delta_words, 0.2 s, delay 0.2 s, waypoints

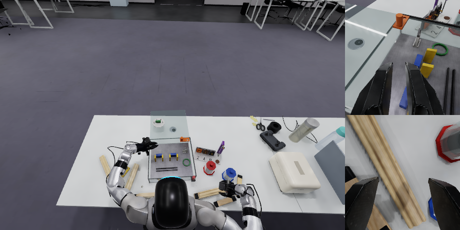R 296 945 255, -39 86 32, 26 -23 94, 49. L -88 868 488, 83 38 40, 43 0 -90, 13. Camera 1027, 1 76 65, 100 -2 0

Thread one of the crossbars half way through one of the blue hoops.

R right 5 down 11 near 36 tipnear 7 ccw 14 tipright 10 open 1 L near 1 tipaway 0 close 1
